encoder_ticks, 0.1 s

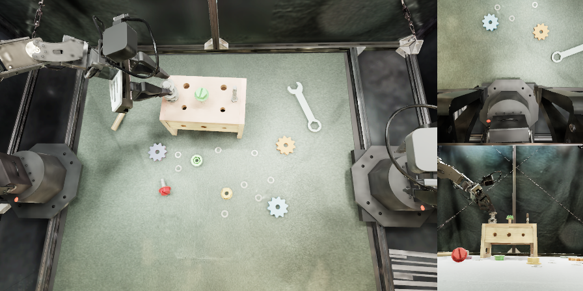R joints 2 -51 35 -2 96 4, 2 -336 258, 1 20 -98, 100 0 1, 58. L joints 37 -14 36 -47 30 66, 196 98 198, 13 -76 -63, 99 15 2, 30. Camera -58 -45 645, 25 5 -97, 2 -100 -5
2074,1464,2442,2025,3138,2097,58,2472,1887,2459,1512,2388,2795,30

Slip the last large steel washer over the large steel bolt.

2074,1464,2442,2025,3138,2097,57,2480,1897,2465,1478,2391,2837,20
